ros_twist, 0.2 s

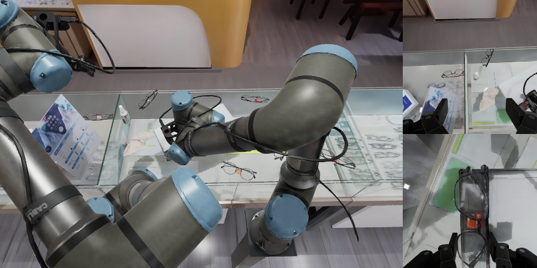R 357 24 14, 0 0 -100, 90 43 0, 49. L 380 343 420, 49 -1 -87, -2 -100 0, 88. Camera -196 -28 916, 57 -1 -82, -2 -100 0

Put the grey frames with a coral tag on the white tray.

right_twist: {linear: {x: 0.000, y: 0.002, z: -0.002}, angular: {x: 0.00, y: 0.00, z: 0.00}}
right_gripper: {position: 0.014}
left_twist: {linear: {x: 0.000, y: 0.000, z: 0.000}, angular: {x: 0.00, y: 0.00, z: 0.00}}
left_gripper: {position: 0.088}
